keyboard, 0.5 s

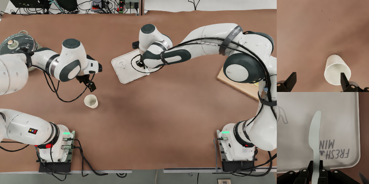R 38 978 570, -1 100 -1, 94 1 35, 17. L -315 897 389, -9 99 -12, 77 -1 -64, 89. Camera 1040, -1 93 37, 100 1 0

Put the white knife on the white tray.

R> a37 f6 w2 q1 x16 L> d10 f20 s29 e1
